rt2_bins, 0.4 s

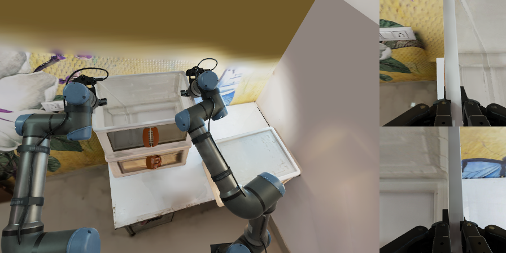R 738 -171 553, 54 9 -83, 17 -98 1, 12. L 658 290 549, 55 8 -83, 17 -99 1, 11. Camera -12 3 1342, 56 -16 -81, -9 -99 13

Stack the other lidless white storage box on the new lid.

0 128 128 128 127 127 128 86 128 128 129 128 129 128 86
